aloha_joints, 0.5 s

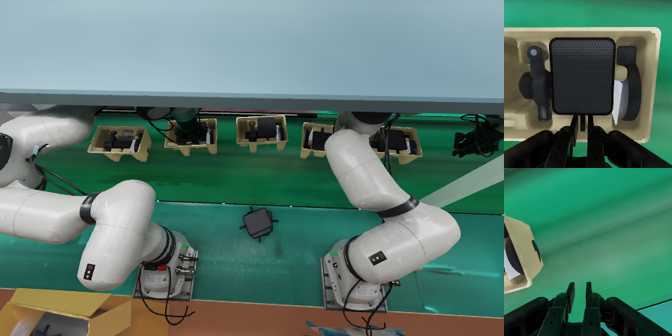R joints -154 -81 85 -118 80 89 -73, 379 -741 158, 0 0 -100, -34 -94 0, 20. L joints -96 -78 90 -141 81 98 -62, 435 283 101, -2 0 -100, 9 -100 0, 17. Camera -107 -3 919, 46 4 -89, 5 -100 -2
[-1.676, -1.363, 1.571, -2.463, 1.420, 1.716, -1.088, 0.19, -2.684, -1.421, 1.484, -2.056, 1.395, 1.562, -1.267, 0.22]

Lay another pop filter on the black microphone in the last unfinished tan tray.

[-1.668, -1.360, 1.488, -2.450, 1.350, 1.666, -1.078, 0.22, -2.684, -1.421, 1.484, -2.056, 1.395, 1.562, -1.267, 0.22]
